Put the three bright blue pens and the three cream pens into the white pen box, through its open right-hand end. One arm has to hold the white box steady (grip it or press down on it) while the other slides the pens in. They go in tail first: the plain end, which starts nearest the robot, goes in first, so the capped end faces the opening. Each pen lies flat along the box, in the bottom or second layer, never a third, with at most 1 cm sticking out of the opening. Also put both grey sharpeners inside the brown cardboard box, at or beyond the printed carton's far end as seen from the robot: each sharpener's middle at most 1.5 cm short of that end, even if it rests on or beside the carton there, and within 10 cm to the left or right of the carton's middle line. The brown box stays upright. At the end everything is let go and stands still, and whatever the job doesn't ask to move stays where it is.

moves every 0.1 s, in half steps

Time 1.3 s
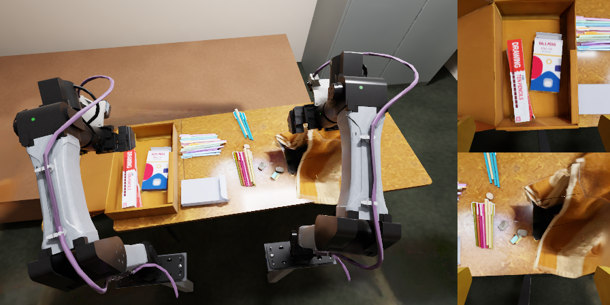C558 R552638358495589545599500511093 L417639345497590545599498511093

R485524507494500499495 L510512500498512500495
R469550517489500498495 L520526498498522502495
R469550517489500498490 L522526497498524502490
R471558525487504497490 L528524498500528502490
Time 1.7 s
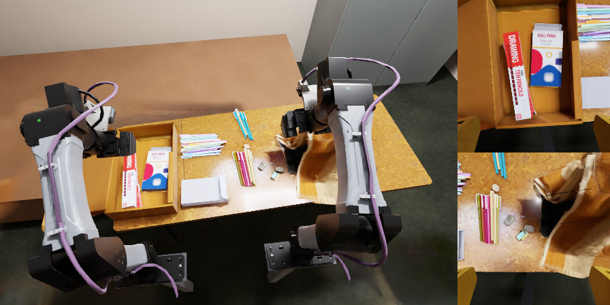C558 R547644359493592539599502515083 L418644344499592540600499506083

R474558530489506496490 L535514502507534503490
R465570535487506495490 L541518501506538501490
R474556529490506494490 L535512500506532501490
R474554529490508494490 L535512502508532498490
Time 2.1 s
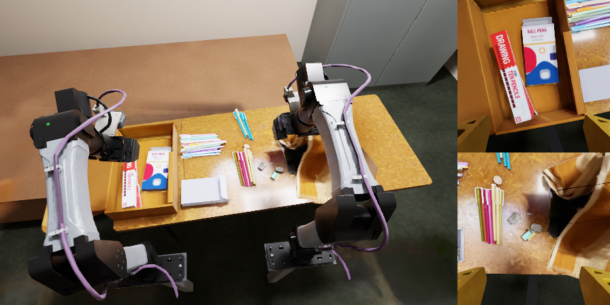C558 R541654362493595531599502515068 L421648344503592539600500492068

R474556529490508494490 L537514502508534498491
R464570531487508495490 L543520498506538499494
R475560526488506494490 L537512500506532499500
R473560527488508494490 L537512502506534499500
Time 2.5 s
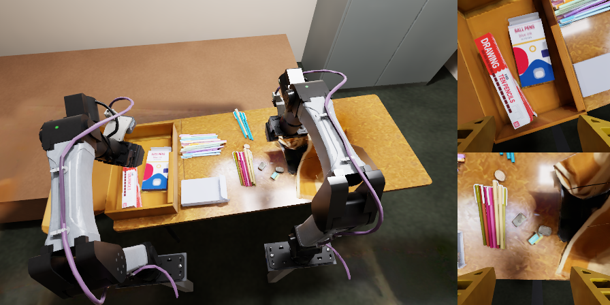C558 R535663365494597524599502515053 L425652343508592537598500479061

R471560527490506494490 L537516502506534499500
R461572527486506493490 L543522498506538499500
R472562521486506493490 L536516498506532499500
R474562520482506492490 L536514498506534499500
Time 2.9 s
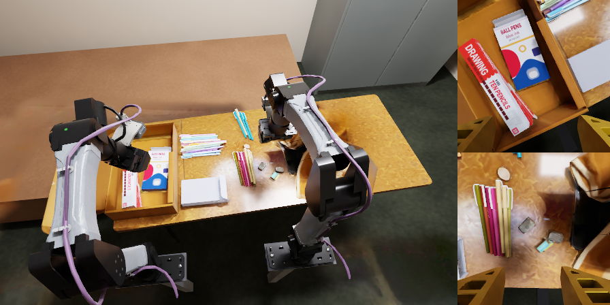C558 R529673369496599516599502515038 L428657343512593535594501466061

R472562521478506493492 L539514499506536499500
R463570525473504492500 L544522496503540497500
R470546521482504494500 L538514495505532497500
R469542517480504494500 L536516496505532497500
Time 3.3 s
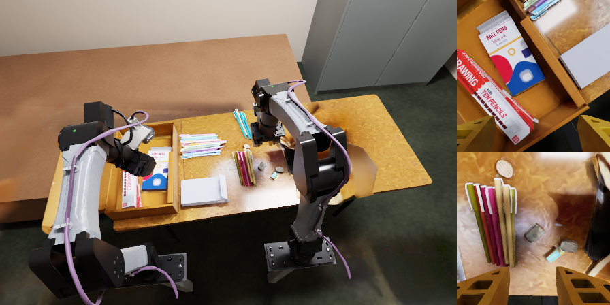C558 R524684373498600504599501514032 L432661343516593532588501453061

R467544518478504493500 L538518497505534497500
R457558520470502493500 L544524496503538497500
R469550501470502493500 L538514495503530497500
R471550490466502493500 L542522497503536497500
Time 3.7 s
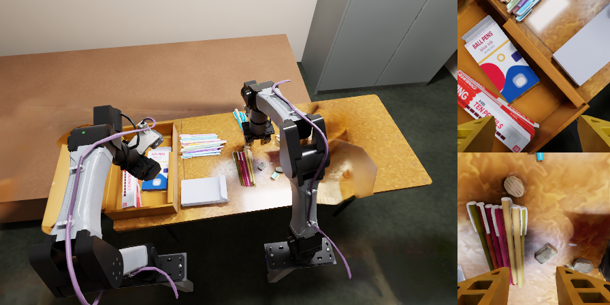C558 R518693379501600495599500515032 L436665343519594529581502441061

R469548491464502494500 L546532496501544496500
R473536492470502495500 L542530495501538496500
R483526477474502496500 L546534496499542496500
R498504464479504497500 L551540497497546497500
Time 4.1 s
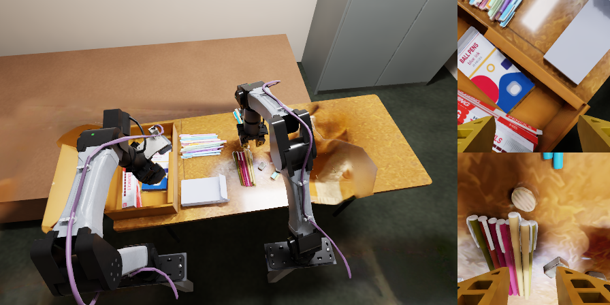C558 R515700381502599487599500515032 L440669342522594526569503428061

R500492471485504497500 L558552493495554497500
R501492475487504497500 L557558491495558497500
R501492477487502497500 L557556491495558497500
R501496477489502498500 L556552493497558497500
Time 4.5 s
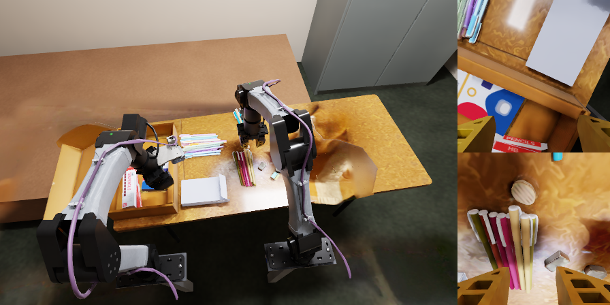C558 R515698380502599485599500514032 L447678342526595516548502412061

R499500480489500498500 L546536494497544495500
R501504485491500498500 L541534493497538495500
R500506490 L539530491497534495500
R500504498 L540532487495534495500
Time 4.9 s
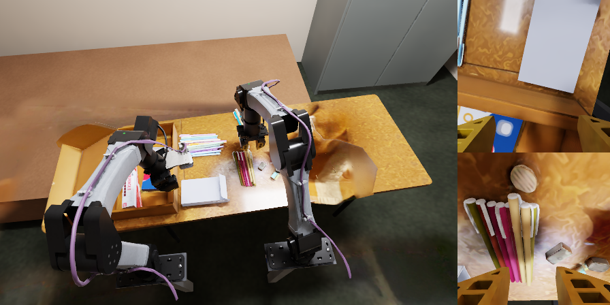C558 R515699378503598480599499513032 L452683342527596511532502405061

L534528486495530495500
L529524485494526493500
L527522486494522493500
L527522484492522494500
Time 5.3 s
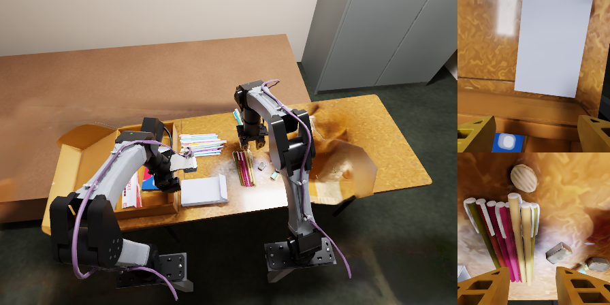C558 R515699378503598480599499513032 L454686342527596508522502402061

L529520483492522494500
L527520484490520494500
L527518482490518494500
L522514481490514494500
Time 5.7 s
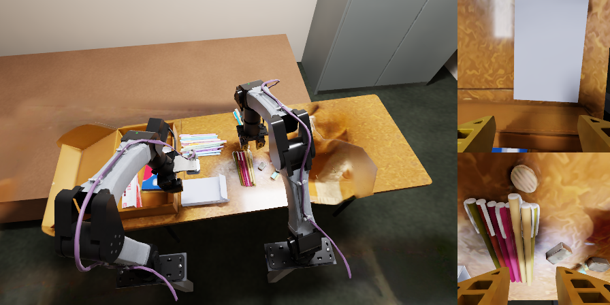C558 R515699378503598480599499513032 L456689343527596506515502401061

L518510481492510494500
L516508482492508494500
L514508482492508494500
L514506480492506494500
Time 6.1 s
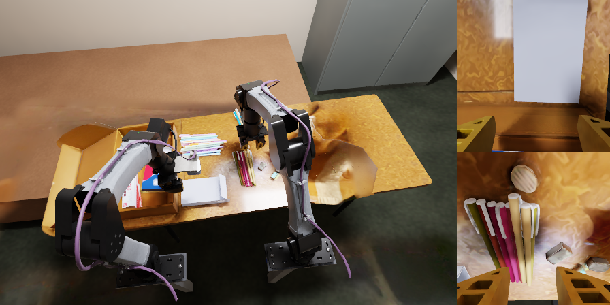C558 R515699378503598480599499513032 L456689343528596506513503401061

L514506480492506494500
L512506483492504494500
L509504486493504495500
L506502488493502497500
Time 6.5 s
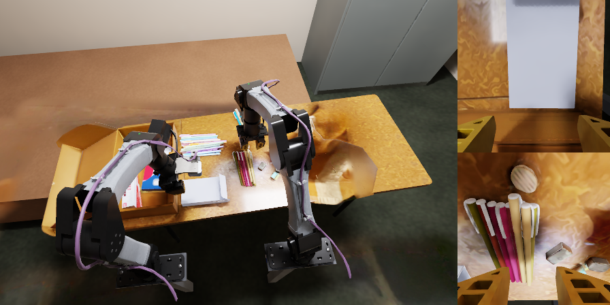C558 R515699378503598480599499513032 L458690341530595504511501401061

L502502491
L500500492
L498500492
L498498492
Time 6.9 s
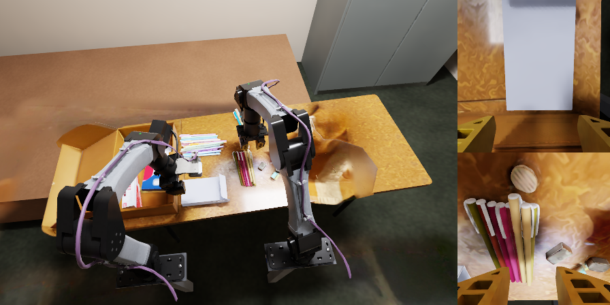C558 R515699378503598480599499513032 L458690341531595502510499401061

L499498496
hold
hold
hold
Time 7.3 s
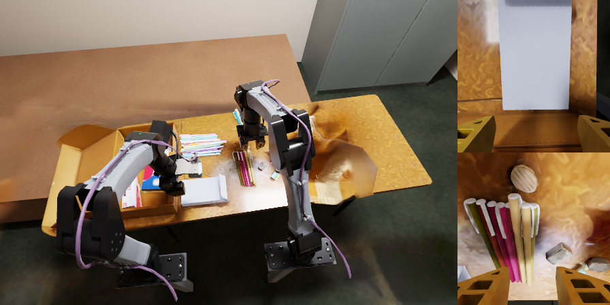C558 R515699378503598480599499513032 L458690340531595501510498401061

L498498502
L499498504
L499498504
L499498504
L499498504
L499498504
R495514507 L503518503
R491526514 L507536503
R484540522 L511558502
R481548525 L513572503
R479546525 L515574511506498501500
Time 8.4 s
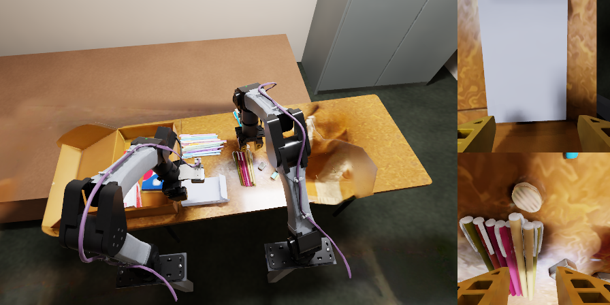C558 R513705380504598479599499514032 L460698338530595497508494401061

R479542525 L516568517510498500500
R484526520 L511546520512496499500
R491512512 L505526521512496499500
R494502508 L502512520510496500500
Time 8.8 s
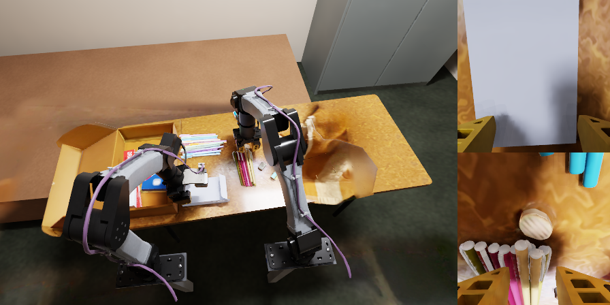C558 R512709382504598479599499515032 L461704338530595498508496400061

R495500505 L501508514508496500500
R495506505 L500512510506496501500
R497514503 L500516508504496501500
R496520501 L497516507
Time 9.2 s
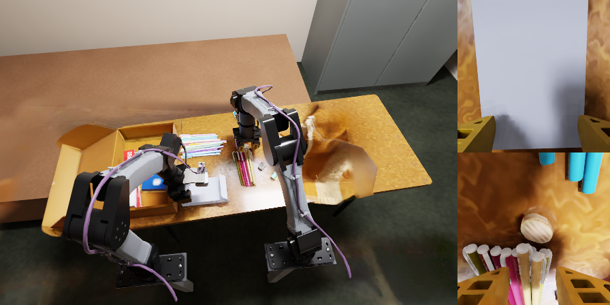C558 R511709383503598481599500514032 L462704339531595500509498400061

R498526498 L497518505
R499524494 L497518503
R500520490 L498518502
R501516487 L498516502
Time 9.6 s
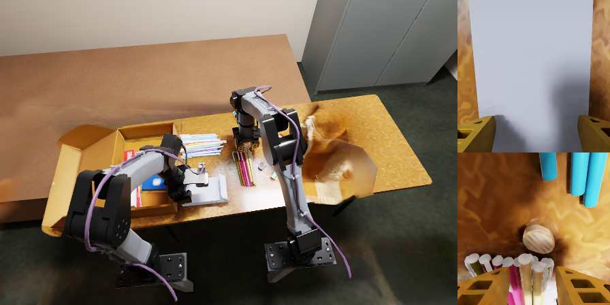C558 R511711385503598483599500514032 L462706340531595500509498400061

R503516485 L497516503
R501512487496502499495 L497514503
R501508494498502498495 L496512501
R500502498500502500490 L496510501
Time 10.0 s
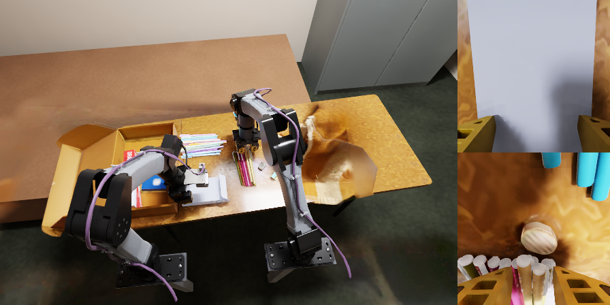C558 R511712383503598481599499513026 L462707340531595501509498400061

R500502500500500500490 L498510500
R502502500500500500490 L498510500
R502502500500500500490 L498510500
R502502500500500500491 L498508500
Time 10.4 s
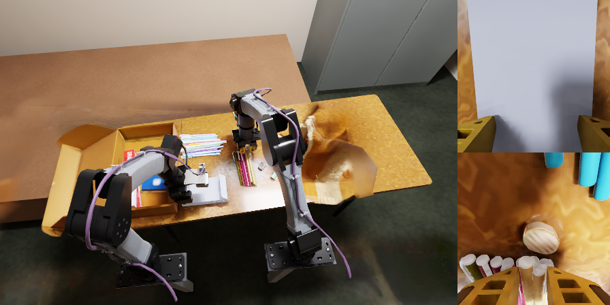C558 R511712383503598481599500513017 L462707340531595501509498400060

R502502500500500500492 L497508497
R502502500500500500495 L498508498
R502502500500500500495 L498508498
R502502500500500500505 L498508498
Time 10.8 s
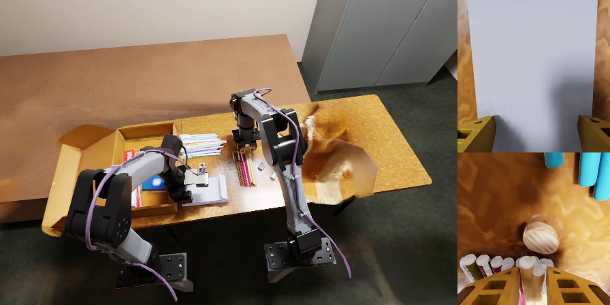C558 R511712383503598481599500513016 L462707340531595501509498400060

L498508498
R502492500 L497508497
R502484500 L497508497
R502480500 L497508497
R502474500 L497508497
R502468500 L498508498
R502462500 L498508498
R502456500 L498508498
R502454500 L497508497
R502454502 L497508497
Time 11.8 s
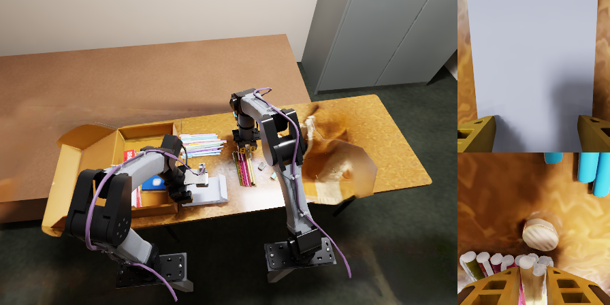C558 R511712383503598480599500513016 L462707340531595501509498400060

R502456502 L497508497
R500460502 L498508498
R500460502 L495508497
R501460504 L495508497
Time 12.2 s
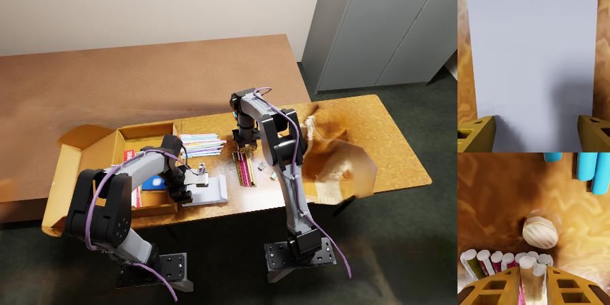C558 R511711383503598480599499513016 L462707340531595501509498400060

R501460504 L497508497
R500466502 L498508498
R503476497 L498508498
R503482497 L495508497
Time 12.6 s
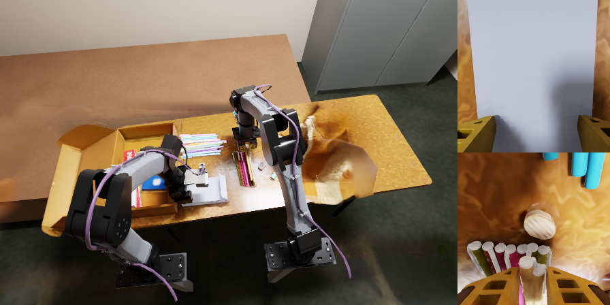C558 R511709383503598479599499513016 L462707340531595501509498400060

R502484502 L497508497
R499484504 L497508497
R499488506 L498508498
R499494504 L497508497
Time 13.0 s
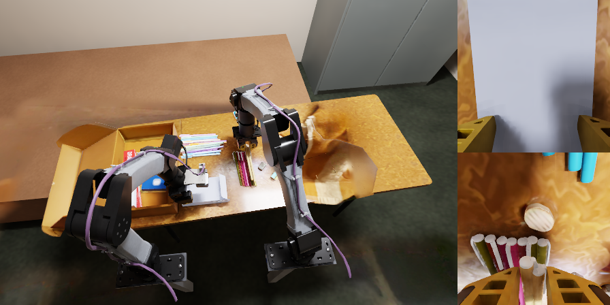C558 R511706383503598480599500513016 L462707340531595501509498400060

L498508498
L497508497
L497508497
R498504502 L498508498
L495508497
L496508499
L498508498
L497508497
L497508497
L498508498
R506500507500510500500 L496508499
R510496510500518500500 L495508497
R517494512500534500500 L498508498
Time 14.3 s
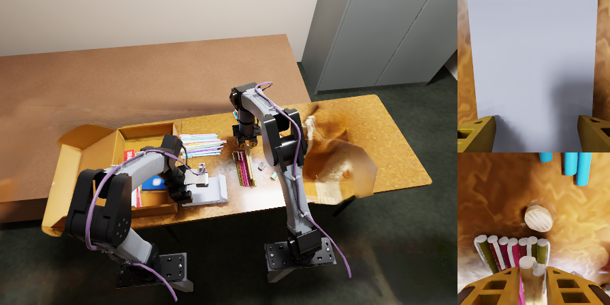C558 R511705384502598482599500510016 L462707340531595501509498400060

R523494511498546498500 L497508497
R528496508498554498500 L495508497
R526496504496556501500 L495508497
R524500497496558501500 L497508497
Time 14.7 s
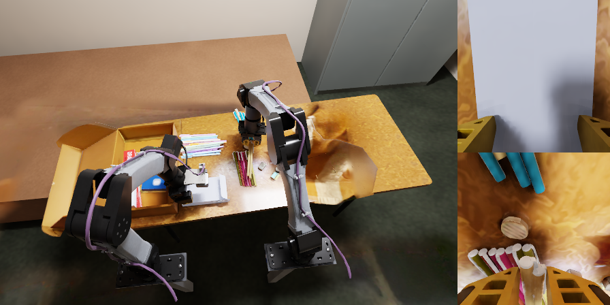C558 R515705387499598482599499487016 L462707340531595501509498400060

R521500493496558501500 L497508497
R520502487498558500500 L497508497
R516502490500558502500 L498508498
R516504488500560502500 L495508497
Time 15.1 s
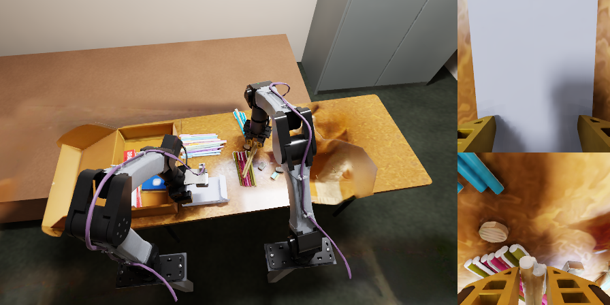C558 R519705385495598481592498461016 L462707340531595501509498400060

R514506489502560502500 L495508497
R511508485502560502500 L498508498
R508510482502560502500 L498508498
R504510483502560502500 L497508497
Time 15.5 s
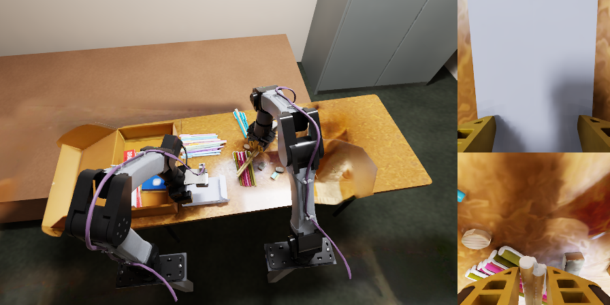C558 R522706382491598483578497438016 L462707340531595501509498400060

R504510483503560503500 L497508497
R503514487503550503500 L495508497
R502518489503540503500 L495508497
R500524498502526502500 L498508498
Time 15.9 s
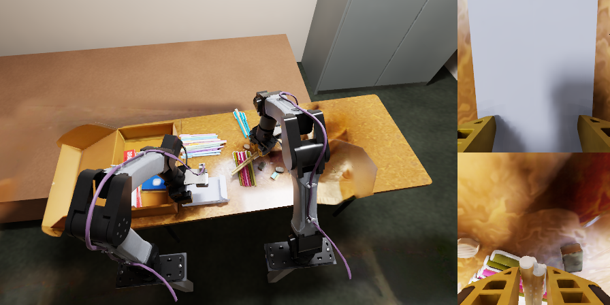C558 R523707380487598486563497423016 L462707340531595501509498400060

R498530500502518502500 L497508497
R498530500502512502500 L497508497
R500530498500508502500 L497508497
R499524496 L497508497
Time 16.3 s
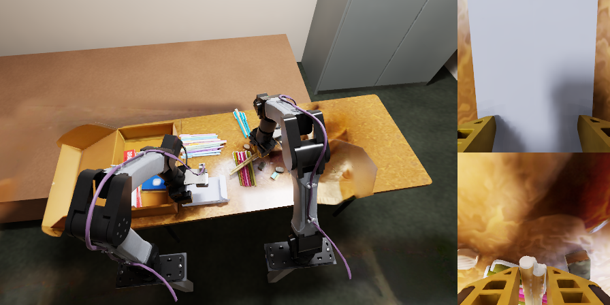C558 R523709380487598489560499420016 L462707340531595501509498400060

R499520496 L498508498
R501518494 L496508499
R502518491 L495508497
R502518489496504501514 L497508497
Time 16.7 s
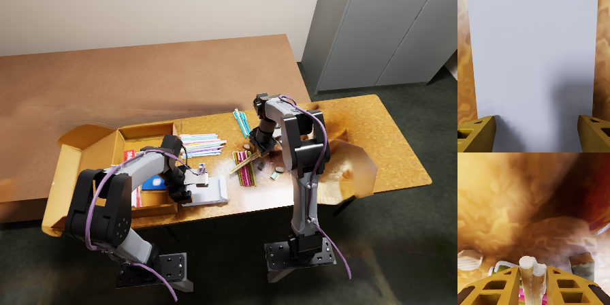C558 R523710381486599490560500420018 L462707340531595501509498400060

R502518489496504501509 L497508497
R502514491496504501505 L497508497
R502508498 L496508499
R500506500 L497508497
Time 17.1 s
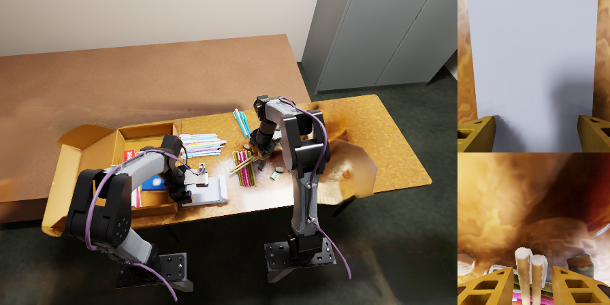C558 R523711380486598489558499419026 L462707340531595501509498400060

R500506500 L497508497
R500506498 L495508497
R497508495 L495508497
R494510491 L497508497
R490512490 L497508497
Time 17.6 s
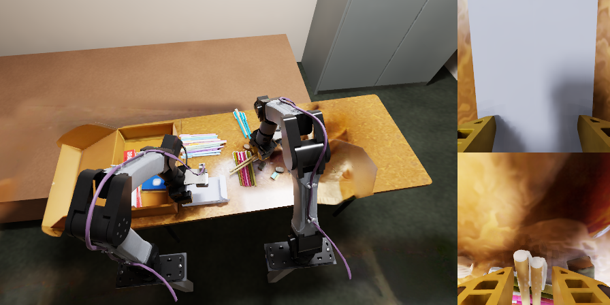C558 R523712379486598489558499418026 L462707340531595501509498400060

R488510491 L496508499
R490506494 L495508497
R491504496 L497508497
R489500498500496500495 L497508497
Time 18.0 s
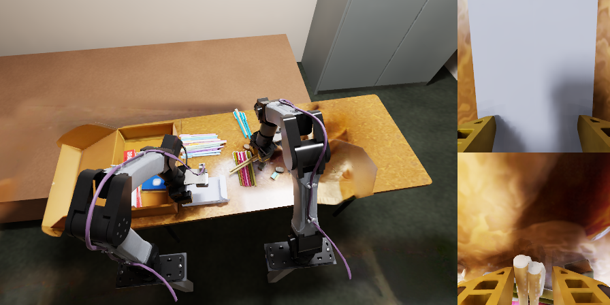C558 R523713379486598488557498418025 L462707340531595501509498400060

R489498498500496500495 L497508497
R489498498500496500490 L495508497
R489498498500496500490 L495508497
R492498500500496500491 L497508497
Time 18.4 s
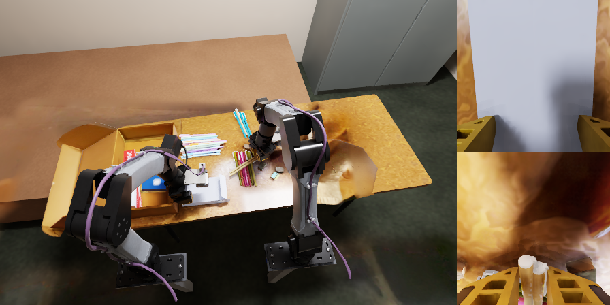C558 R522713378486598488557498418017 L462707340531595501509498400060

R496498499500498500492 L497508497
R498498500500500500495 L495508497
R500498502500500500495 L497508497
R500498502500500500505 L497508497
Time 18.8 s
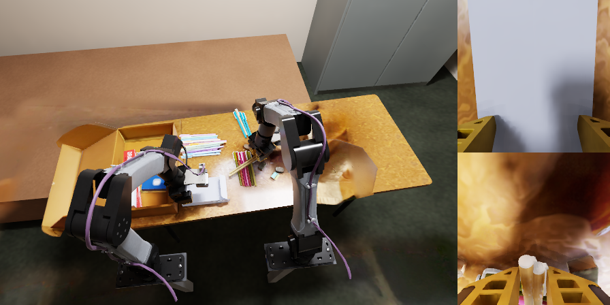C558 R522713378486598488558498418016 L462707340531595501509498400060

L497508497
R500488502 L497508497
R500478502 L495508497
R500468502 L497508497
R500458500 L497508497
R501464496 L495508497
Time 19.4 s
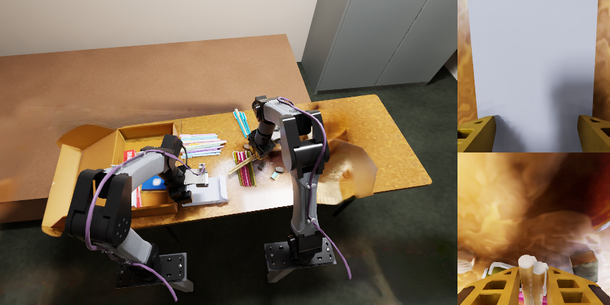C558 R521711379486598488558499418016 L462707340531595501509498400060

R503470493 L497508497
R502476491 L497508497
R501478496 L497508497
R502478498 L495508497
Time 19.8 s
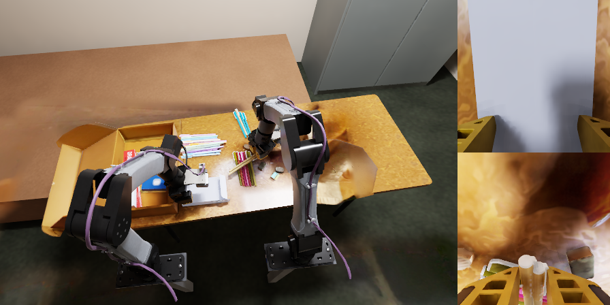C558 R522710379486598487558497418016 L462707340531595501509498400060

R500478498 L495508497
R500478500 L497508497
R500480502 L498508498
R500488502 L495508497
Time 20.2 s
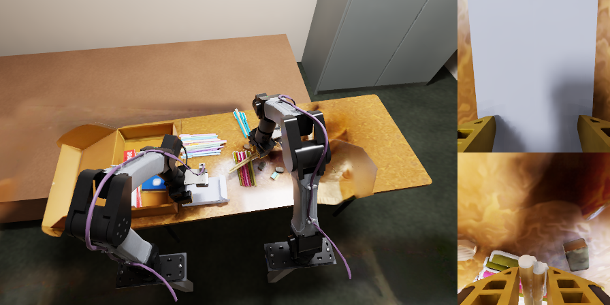C558 R522707379486598488558498418016 L462707340531595501509498400060

L497508497
L497508497
L495508497
L495508497
L497508497
L497508497
L497508497
L495508497
L497508497
L497508497
R509502486500510498500 L497508497
R518502469501518496500 L497508497
R531500446501534494500 L495508497
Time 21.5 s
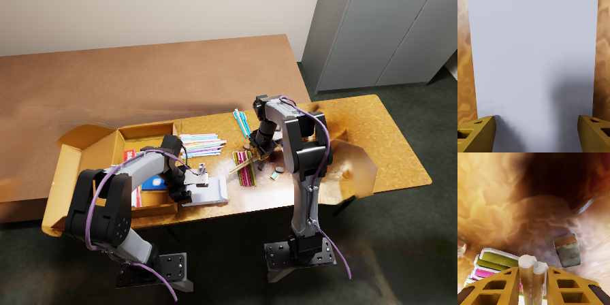C558 R523707375486598486555496417016 L462707340531595501509498400060

R539496438506546492500 L495508497
R540494440510554491500 L497508497
R542496443512558489500 L497508497
R539500448512558489500 L495508497
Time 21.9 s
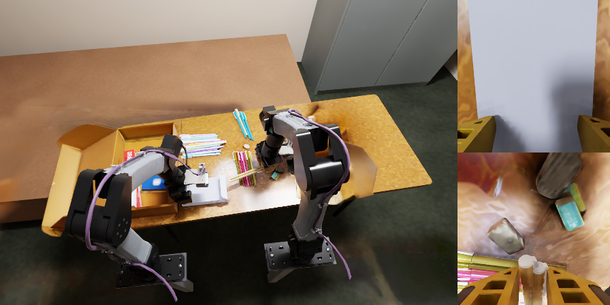C558 R527705361486598490535495407016 L462707340531595501509498400060

R536504453511556487500 L497508497
R529506473509544488500 L497508497
R522510487508534488500 L497508497
R515516495508526488500 L495508497
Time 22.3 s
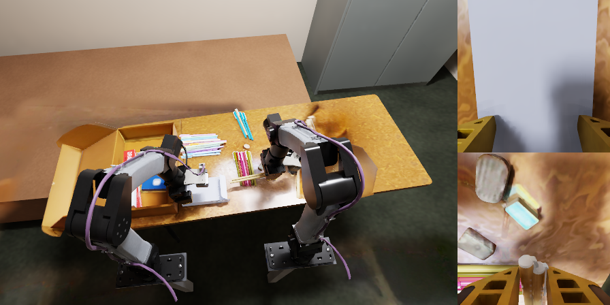C558 R530705355487599494516496401016 L462707340531595501509498400060

R509524494507520486500 L495508497
R505526497507514486500 L497508497
R503520505508508488500 L497508497
R506514509508506490500 L495508497
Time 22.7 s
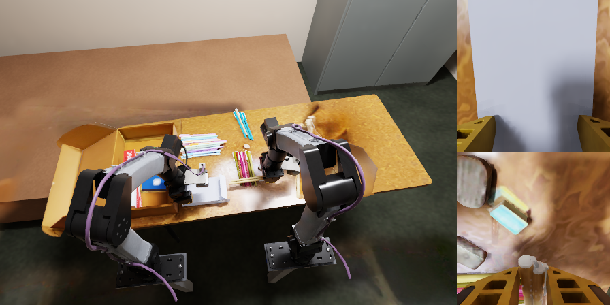C558 R530707353490599495511496401016 L462707340531595501509498400060

R502512508506506492500 L495508497
R493512504505504493500 L497508497
R488512501505502493500 L497508497
R488512501503502493500 L495508497
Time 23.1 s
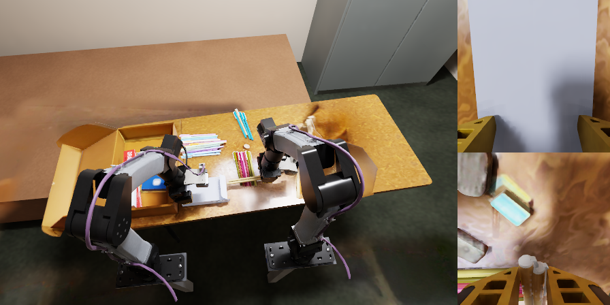C558 R527707353490599496511497401016 L462707340531595501509498400060

R492512502505504493500 L495508497
R493512504503504493500 L497508497
R486512503503504495500 L497508497
R480510502 L495508497
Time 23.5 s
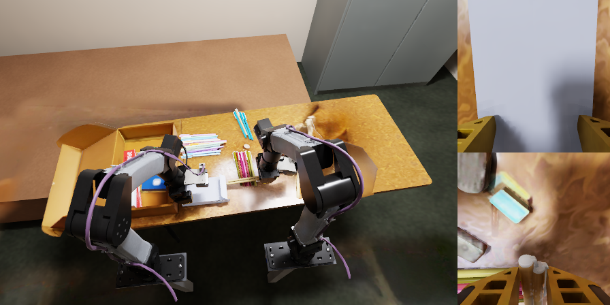C558 R526707353493600497510498401016 L462707340531595501509498400060

R482510504 L497508497
R489510505 L497508497
R496510509 L495508497
R498510509 L495508497
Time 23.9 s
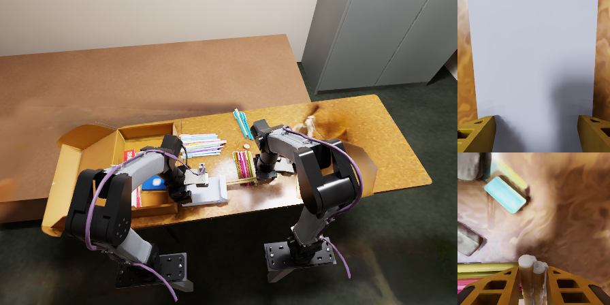C558 R525707352493600497510498401016 L462707340531595501509498400060

R498510509 L495508497
R498510509 L497508497
R497510507 L497508497
R497510507 L497508497
R497508505 L495508497
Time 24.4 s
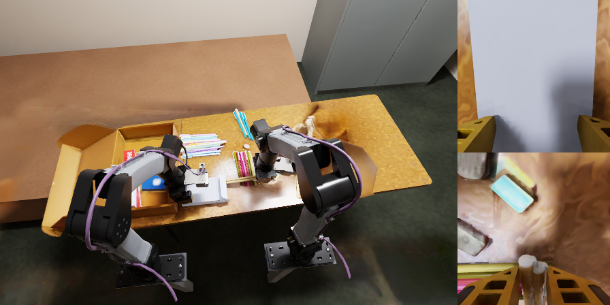C558 R524708354493600499509500400016 L462707340531595501509498400060

R500506498 L495508497
R501504494 L497508497
R503502493 L497508497
R503502493 L495508497
R503502493 L495508497
R503502493 L497508497
R503502493 L497508497
R503502493 L497508497
R503502493 L495508497
